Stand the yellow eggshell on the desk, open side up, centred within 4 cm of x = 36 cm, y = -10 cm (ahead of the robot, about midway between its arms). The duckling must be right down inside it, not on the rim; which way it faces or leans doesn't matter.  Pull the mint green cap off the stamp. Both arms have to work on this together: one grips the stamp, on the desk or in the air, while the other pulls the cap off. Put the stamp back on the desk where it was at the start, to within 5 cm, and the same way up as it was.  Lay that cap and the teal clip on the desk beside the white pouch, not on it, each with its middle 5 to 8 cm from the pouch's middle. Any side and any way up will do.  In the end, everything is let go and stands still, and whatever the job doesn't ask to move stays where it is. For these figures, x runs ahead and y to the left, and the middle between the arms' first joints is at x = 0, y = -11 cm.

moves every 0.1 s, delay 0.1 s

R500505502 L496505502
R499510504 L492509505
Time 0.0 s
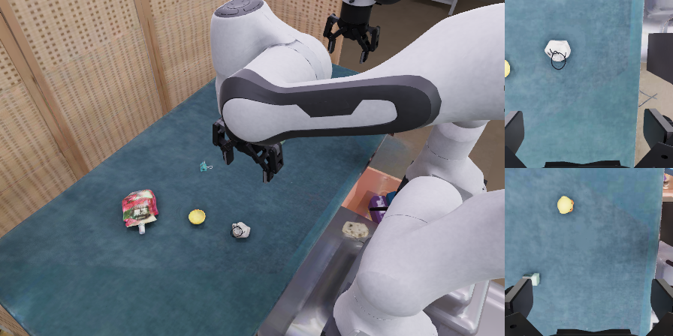C547 R568639486500600501583500444085e664554417 L500640379503600500583498445085e595554313

R499521509 L484520510
R499532513 L477531515
R499543516 L472540518
R500549519 L470546519
R501549520 L470545519498500498500
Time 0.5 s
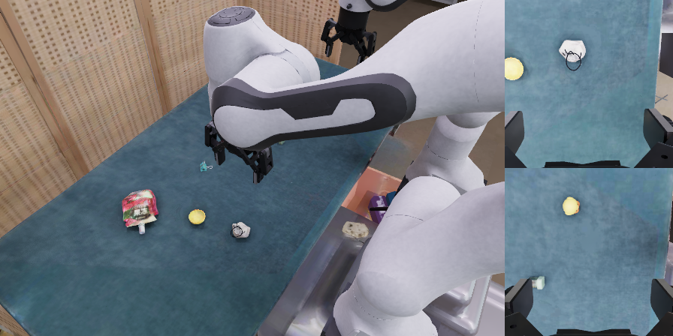C547 R567643488498600501582502443085e663553418 L495644383501600502583500445085e591552316

R501549521 L469543520
R501549522 L468540521
R502549522500498497500 L467539521
R502550522500498497500 L466540521
R502551522500498497500 L466541521
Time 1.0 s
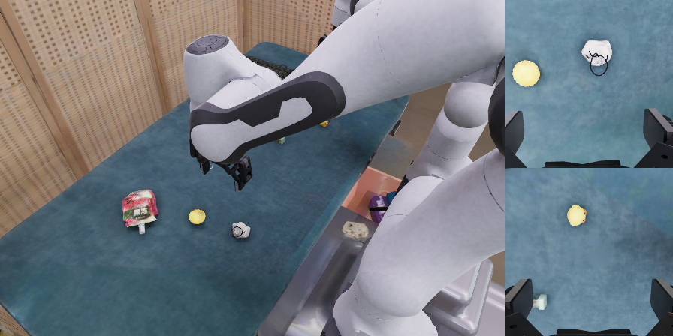C547 R565660494498600500582502443085e652549426 L484660390501600501584500445085e573547328

R502551521 L466542521499501499500
R503552520 L467543520
R503552519 L469545519
R504552518 L470546518
R504552516 L473548517
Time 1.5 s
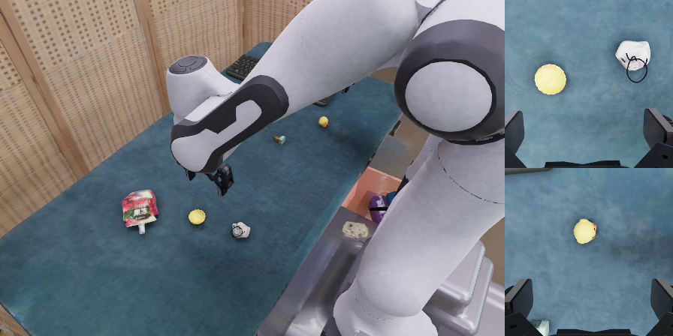C547 R564676500498600500582502443085e639547436 L474674396501600501584500445085e556548340

R504552514 L475550515499501500500
R503550513 L477549514
R503538510 L483538510
R503533508 L487534507
R502527507 L490530505
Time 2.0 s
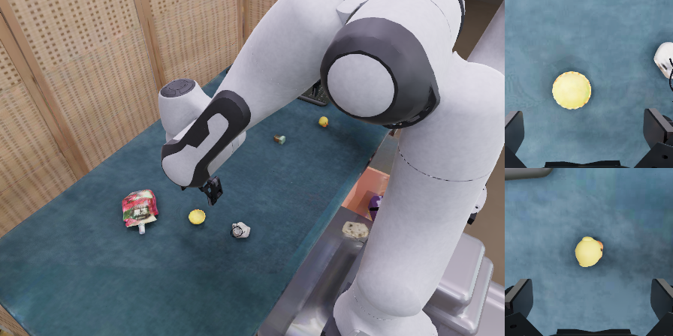C547 R565691503499600501582501443085e627548446 L467689401501600500584499445085e541552350

R500523507 L491527504
R500522507 L493526504
R500518506 L494521503
R500517506 L495519502
R500516505 L495516502
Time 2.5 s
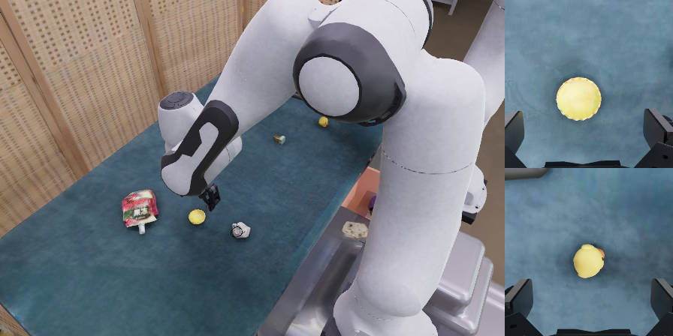C547 R565697504500600501583501444085e621549451 L465697402501600500584499445085e535555354

R500515505 L496515502
R500516505 L496515502
R500514504 L496513501
R500514504 L497514501
R500515504 L497514501
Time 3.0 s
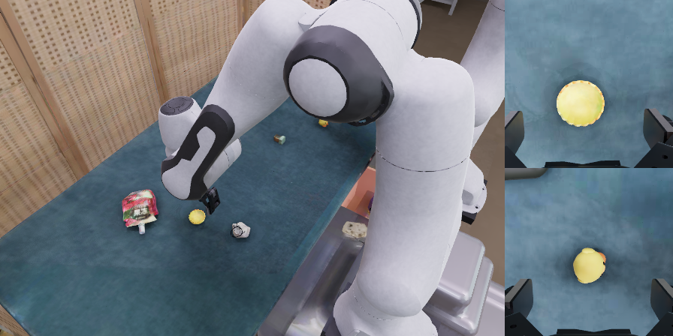C547 R565699504500600501583500444085e619550452 L465700402501600500584499445085e533557356

R500513504 L497512501
R500511504 L497510501
R500509504 L497508501
R500508504 L496507501
R500508503 L497506501
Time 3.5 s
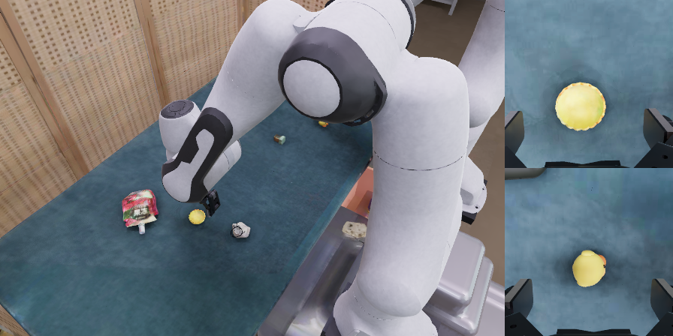C547 R565701505500600501583500444085e617550454 L465703402501600500584499445085e532558356

R500508503 L498504501
R500508503 L498503500
R500508503
R500508503
R500507503
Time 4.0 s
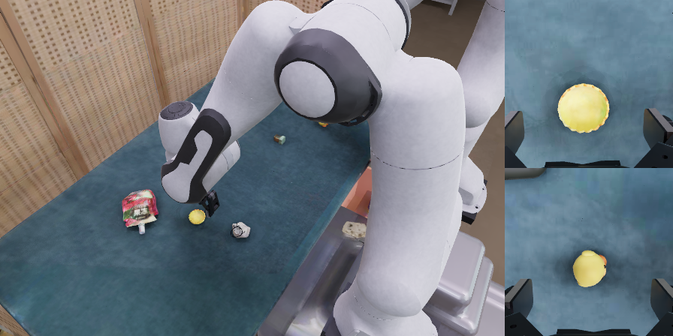C547 R565701505500600501583500444085e617550454 L465704402501600500584499445085e531558357

R500506503
R500503502
hold
hold
hold
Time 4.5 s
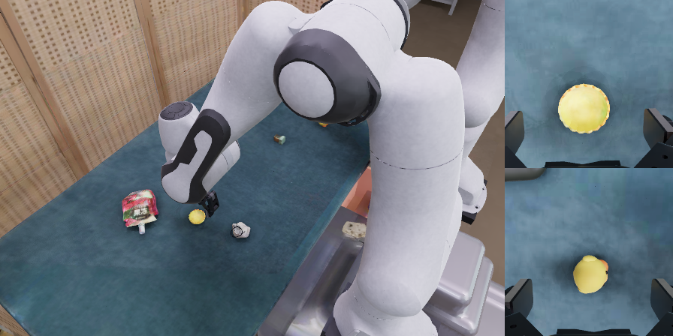C547 R565703505501600500583500444085e615551455 L464704402501600500583499445085e531559357

hold
hold
R499506500500500501469 L499506499500500501479
R498513500500500501469 L498514499500500501479
R498519500500500500470 L498520499500499501480
R498524499499500500485 L499524499500499500494
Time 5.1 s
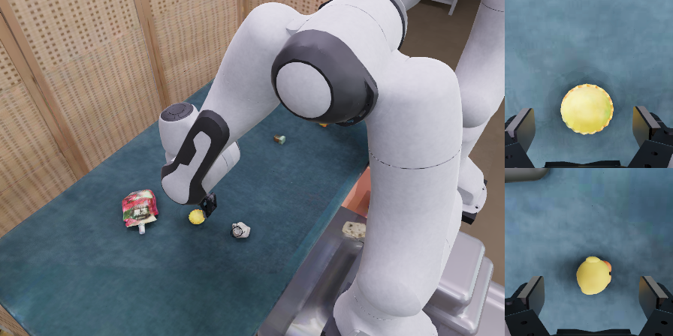C547 R565704506499600501583501444062e614552456 L464705403500600500583500444067e530559358

R497523498 L499521499
R497520499 L499517500
R497514500 L498511500
R497509500 L498506501
R497505500 L498502500
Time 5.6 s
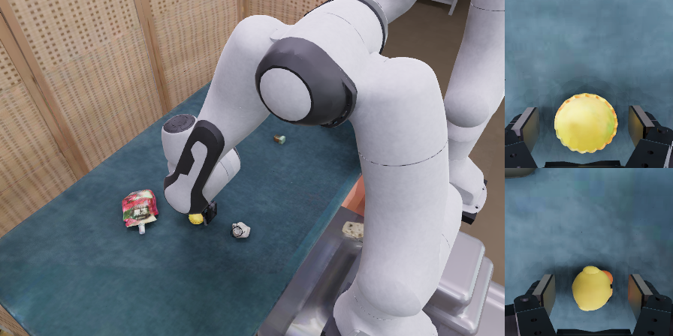C547 R565711506500600500583500444054e609555460 L464713402500600500583500444064e525563361

R497503499 L499500500
R497501499500500500460 L499500500500499500460
R497501499500500500460 L500499500500499500460
R497501498500500500460 L500500500500499500460
R497501498500500500463 L500500499500499500460
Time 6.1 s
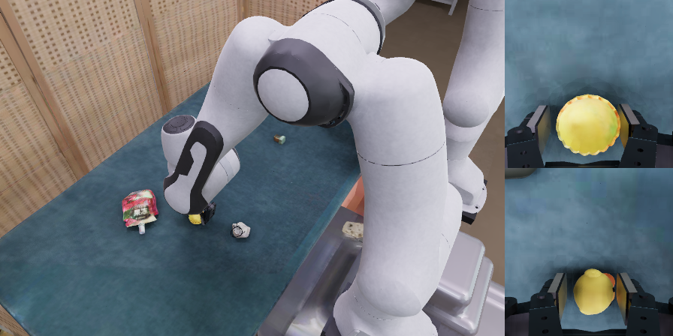C547 R565711506500600500583500444030e608555461 L464713402500600500583500444045e525563361

R497501498500500500477 L500500499500499500460
R497501498500500500481 L500500499500499500460
R497501498500500500481 L500500500500499500460
R498501498500500500481
R498501499
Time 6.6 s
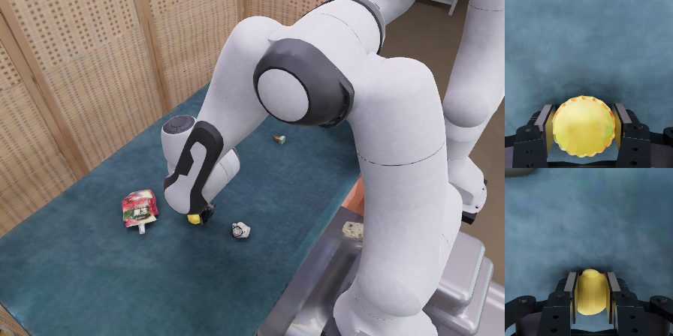C547 R564711506500600500583500444019e608555461 L464713402500600500583500444041e525563361

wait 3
R500499500 L500492500
R500497500 L500485500
R500493500 L505470502500503500490
R500490499 L510457504500506500490
R500489499 L513456503500507499490
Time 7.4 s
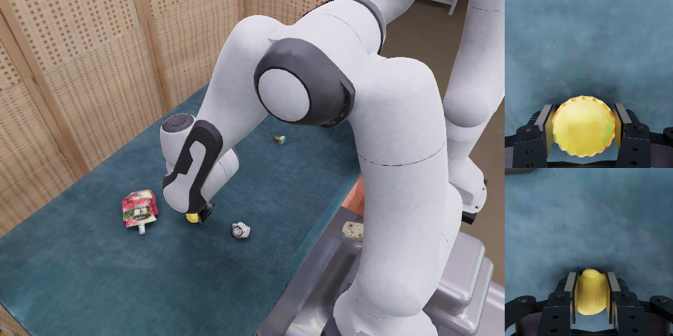C547 R564711506499600500583500444019e607555461 L462711403499600500583501444041e526563361

R501486498500499499490 L526458508500508499490
R502483498 L539465511499509499490
R503479497500497499490 L551471513499510499490
R503480497500497499490 L547478509499508499490
R504477495500494499490 L549483509499507499490
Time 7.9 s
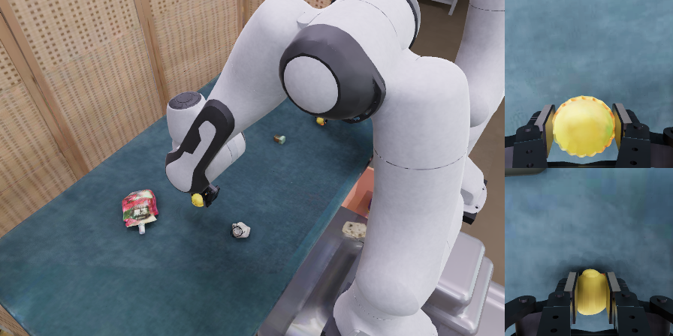C547 R563710507499600500583501444019e608555461 L467701408499600501578501437041e533558358

R505476494500490499490 L549486508499506499490
R505474493500488499490 L552488511499506499490
R506477493500489499490 L545489508499505500490
R505476490500488499490 L546489509499505500490
R504476486500487498490 L547490510499505501490
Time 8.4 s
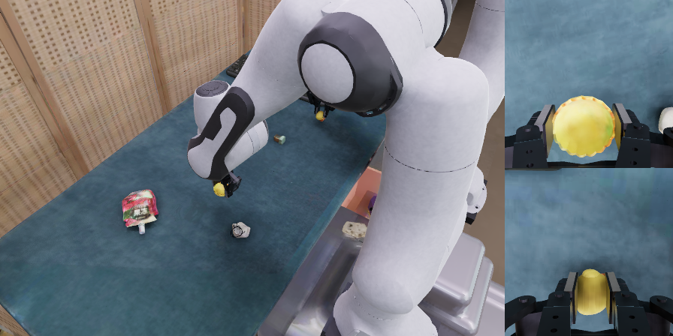C547 R562706507498600500587501451019e611553458 L481699415501600501571500430041e539555357

R504476483500486498490 L550491512499506501490
R504478484500488498490 L543491509499505501490
R503479481501488499490 L543491510500505501490
R503481479501488499490 L544491510500505501490
R503481476501486499490 L547492511500506501490
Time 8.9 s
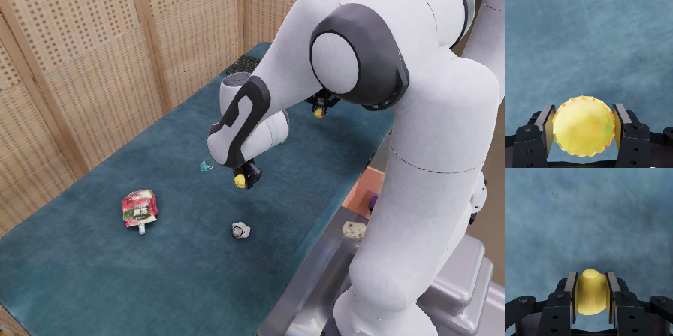C547 R559700504499600499593501462019e615551454 L497699423501600500564499423041e544554358

R505483478501488498490 L540492508500504502490
R505484478501488498490 L541494508500505502490
R505485477501488498490 L542497509500505502490
R503486476501486499490 L545499510500506502490
R505487478501488499490 L538499507500505501490
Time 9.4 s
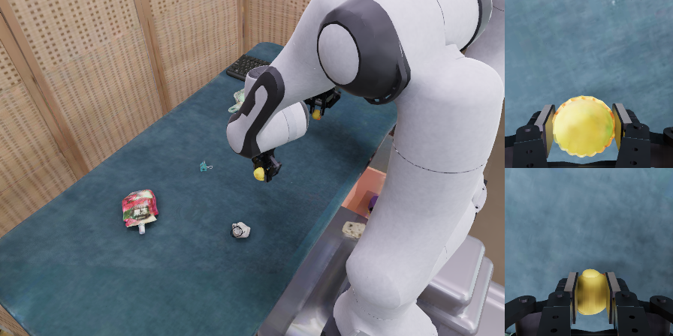C547 R556698498499600500597501474019e617550451 L511699430501600500558499418041e547553360

R504488477501487499490 L535509506500505501490
R503489475501486498490 L532519506500506501490
R503489475500486498490 L528524505500506501490
R502490473501484498490 L521530502500504500490
R501490473501482499490 L514533500
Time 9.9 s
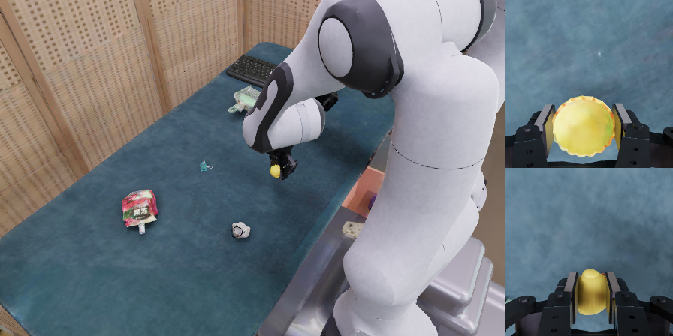C547 R552697491499600499599501488019e618549449 L522703435500600500550500414041e548554363

R502490473501480499490 L507528497
R502491474501479499490 L502522497
R504491477501479499490 L501515498
R505491480501479499490 L501509500
R507491484501481499490 L501504501499499501520
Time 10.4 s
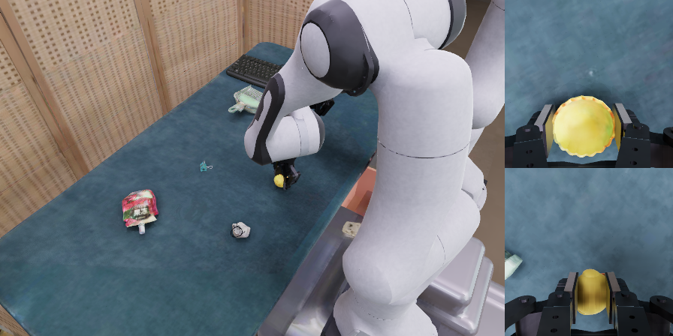C547 R548696484499600499599501511019e617549447 L524712434501600500549500413041e544558370

R508491486501483499490 L501502502499499501520
R510491490501489499490 L501501501500499501520
R511491492501493499490 L501501501500499501515
R512491494501496499490 L501494500
R512491495501497499490 L502487500
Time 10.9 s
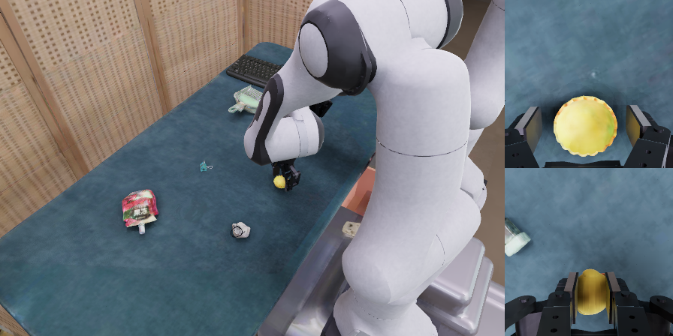C547 R547696481499600499597501525019e617549446 L524713434500600500548500413061e544559370

R512491495501497499490 L500473500499501501500
R511491496 L498458500499503500500
R509492497 L499459498499503500500
R506490494 L488455498499504500487
R504489490 L479457498499505500487
